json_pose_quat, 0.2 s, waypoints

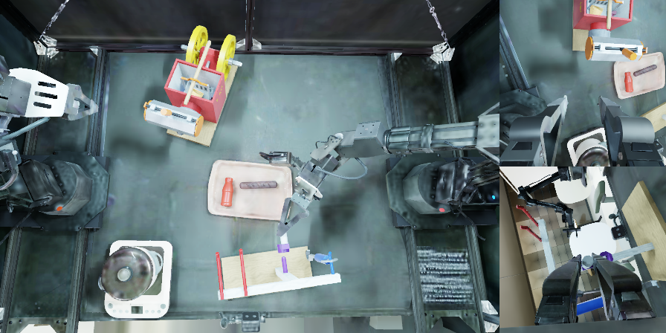R -107 -59 180, -77 61 -20, 5 -25 -97, 13. L 100 301 336, 12 -29 -95, -27 -93 25, 33. Camera -122 33 850, 22 -4 -97, -1 -100 4
{"right": {"position": [-0.107, -0.059, 0.180], "rotation": [0.545, -0.722, -0.279, 0.323], "gripper": 0.013}, "left": {"position": [0.100, 0.301, 0.336], "rotation": [0.136, 0.979, -0.125, 0.079], "gripper": 0.033}}

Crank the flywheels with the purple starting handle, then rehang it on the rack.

{"right": {"position": [-0.114, -0.058, 0.180], "gripper": 0.000}, "left": {"gripper": 0.034}}
